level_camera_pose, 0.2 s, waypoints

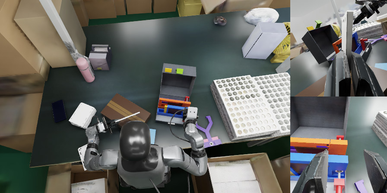R 236 928 413, 16 38 91, 99 -6 -14, 45. L -176 953 354, 93 -25 29, 36 34 -87, 6. Camera 1120, -2 88 47, 100 2 0
R559732353516538591599494486045 L456738339593475529536534413006

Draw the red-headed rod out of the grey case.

R560733351518541589598492484044 L456738339593475529536534413000
